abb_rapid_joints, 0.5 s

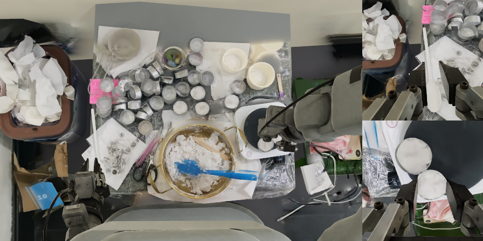R joints -128 -62 35 120 74 -16 3, 268 -247 78, 0 1 -100, 100 -10 0, 35. L joints 126 -70 -17 -131 -17 11 -28, 207 214 100, 71 8 -70, 11 -99 0, 16. Camera 137 -1 1196, 15 0 -99, -1 -100 0
T_ROB_R: MoveAbsJ [-128.2,-61.8,35.3,119.8,73.8,-15.6,3.0], vmax, fine, tool0;
T_ROB_R: g_MoveTo 34.7;
T_ROB_L: MoveAbsJ [126.5,-69.6,-16.8,-130.5,-16.7,10.6,-28.2], vmax, fine, tool0;
T_ROB_L: g_MoveTo 16.3;

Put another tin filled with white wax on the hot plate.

T_ROB_R: MoveAbsJ [-128.3,-62.3,35.6,119.8,73.8,-16.1,3.0], vmax, fine, tool0;
T_ROB_R: g_MoveTo 50.4;
